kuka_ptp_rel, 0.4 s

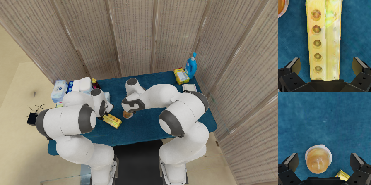R joints 10 1 24 -142 0 143 79, 387 16 147, -1 0 -100, -100 -1 1, 85. L joints -7 -5 8 -163 3 158 77, 363 253 89, 0 0 -100, -84 55 0, 85. Camera -197 -31 1209, 56 0 -83, -3 -100 -3

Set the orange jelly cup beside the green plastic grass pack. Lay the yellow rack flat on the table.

R: PTP_REL {A1 4.12, A2 12.21, A3 -0.23, A4 8.77, A5 -8.77, A6 2.05, A7 10.53}
L: PTP_REL {A1 -0.05, A2 0.09, A3 0.05, A4 0.02, A5 -0.03, A6 0.09, A7 0.04}
